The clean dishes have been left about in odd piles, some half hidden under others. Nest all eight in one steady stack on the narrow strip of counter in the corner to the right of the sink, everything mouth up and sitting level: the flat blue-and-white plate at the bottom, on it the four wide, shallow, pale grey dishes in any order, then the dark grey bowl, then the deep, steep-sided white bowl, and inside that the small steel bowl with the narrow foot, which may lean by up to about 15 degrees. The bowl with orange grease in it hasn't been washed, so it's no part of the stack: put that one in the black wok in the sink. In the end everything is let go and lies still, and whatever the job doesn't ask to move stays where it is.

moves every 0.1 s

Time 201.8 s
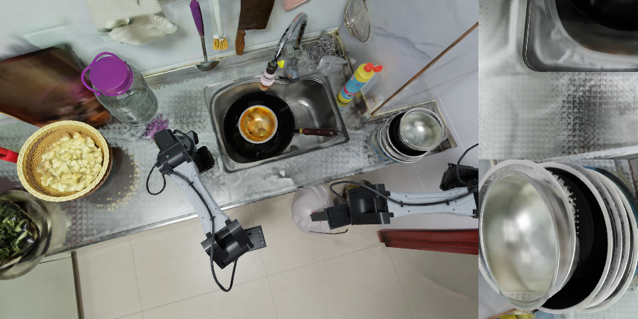C576 R658709293531571564498567426025 L475730302535591524583458537025

R494509500499498502500
R495509499
R495509499498499502500
R495509498
R495509498498499502500
R495509498498499502500
R495509498498499502500
R495509499498499502500
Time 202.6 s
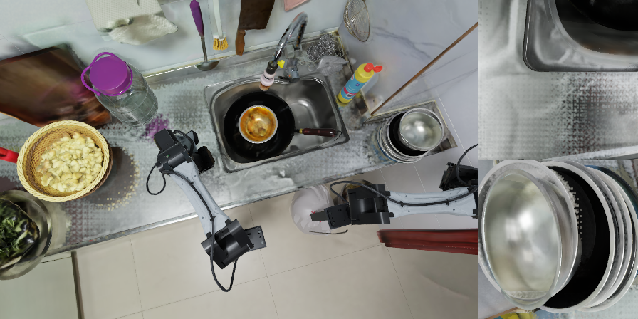C576 R658709293531570564498568427025 L475730302535591524583458537025

R495509499498499502500
R496507499
R496507499
R496507499
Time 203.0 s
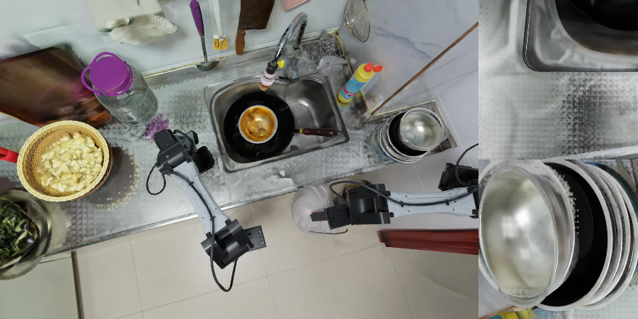C576 R658710293530571564498568426025 L475730302535591524583458537025

R497505499
R497504499
R497504499
R497504499
R497504499
R497504499
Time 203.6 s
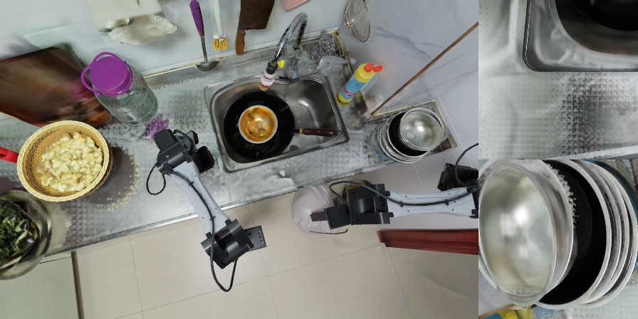C576 R657711293529571564498568426025 L475730302535591524583458537025

R498503499
R499503499
R500502499
hold
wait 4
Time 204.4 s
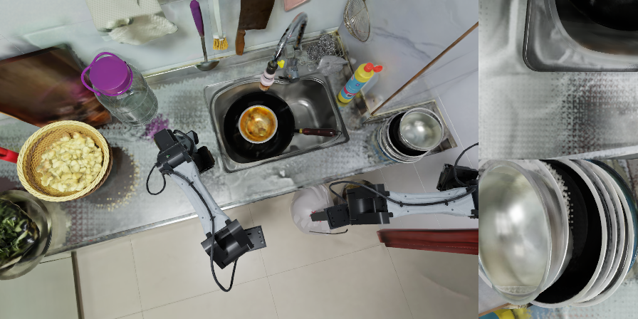C576 R657711292529572563498567426025 L475730302535591524583458537025

hold
hold
hold
hold
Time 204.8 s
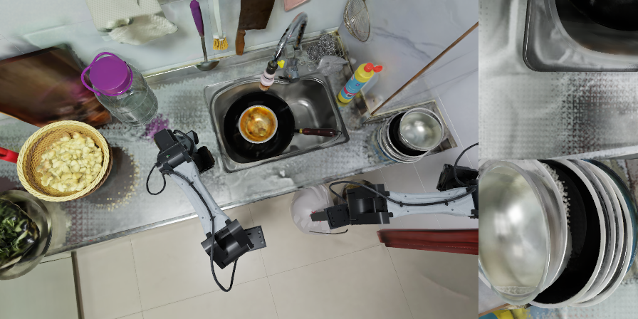C576 R657711292529572563498567425025 L475730302535591524583458537025

hold
hold
hold
hold
